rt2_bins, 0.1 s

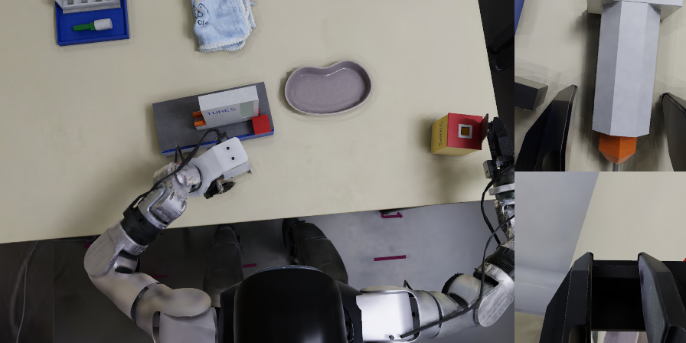R 287 -404 133, 100 6 -5, -3 -28 -96, 22. L 253 82 12, 17 -47 -87, -94 -34 0, 43. Camera 114 31 921, 15 -1 -99, -7 -100 0

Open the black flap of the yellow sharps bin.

0 127 125 127 142 126 128 255 128 128 128 128 128 128 120
